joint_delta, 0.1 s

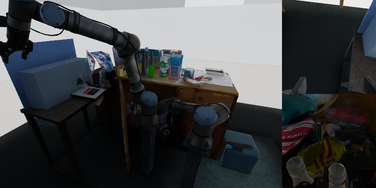R joints -22 -198 -23 5 55 24, 621 562 251, 80 38 -47, 43 -90 0, 28. L joints 68 -105 -55 -86 72 40, -538 649 1045, -23 46 -86, 92 40 -3, 88. Camera -753 -248 1201, 74 50 -45, 56 -83 0

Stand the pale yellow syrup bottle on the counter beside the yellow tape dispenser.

R499501496503501499472
